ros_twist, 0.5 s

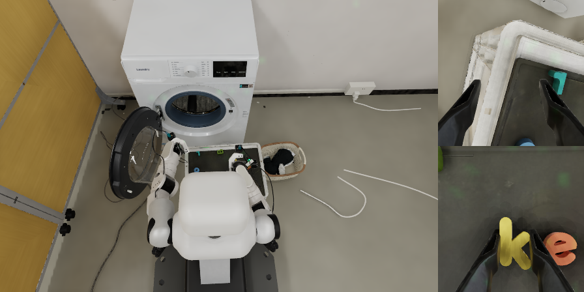R 360 -126 491, 59 4 -81, 6 -100 0, 19. L 410 140 522, 44 -15 -89, 31 -90 30, 40. Camera -132 -11 1608, 46 -2 -89, -3 -100 1

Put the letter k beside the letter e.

right_twist: {linear: {x: 0.000, y: 0.001, z: -0.015}, angular: {x: 0.00, y: 0.00, z: 0.00}}
right_gripper: {position: 0.013}
left_twist: {linear: {x: 0.000, y: 0.000, z: 0.000}, angular: {x: 0.00, y: 0.00, z: 0.00}}
left_gripper: {position: 0.040}
